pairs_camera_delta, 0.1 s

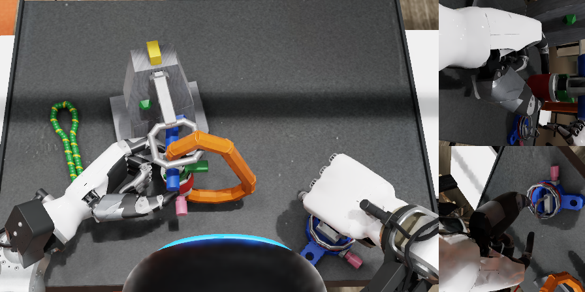R 148 94 801, 9 29 95, -78 -57 24, 48, tips 5 69 185, -5 134 181, -14 82 116, -32 84 115, -51 89 116. L -57 37 772, 99 -4 -15, -3 91 -42, 36, tips -3 -72 184, -12 -126 180, -21 -81 116, -38 -83 114, -56 -87 113. Camera 861, 3 -42 -91

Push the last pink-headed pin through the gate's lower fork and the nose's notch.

R: position x=+1 y=+6 z=+2 rotation rx=-0.8 ry=+0.1 rz=+0.1 grip=+6 thumb thumb_x=+0 thumb_y=+0 thumb_z=+0 index index_x=+0 index_y=+0 index_z=+0 middle middle_x=+0 middle_y=+0 middle_z=+0 | L: position x=+0 y=+0 z=+0 rotation rx=-0.1 ry=+0.0 rz=+0.0 grip=-36 thumb thumb_x=+0 thumb_y=+0 thumb_z=+0 index index_x=+0 index_y=+0 index_z=+0
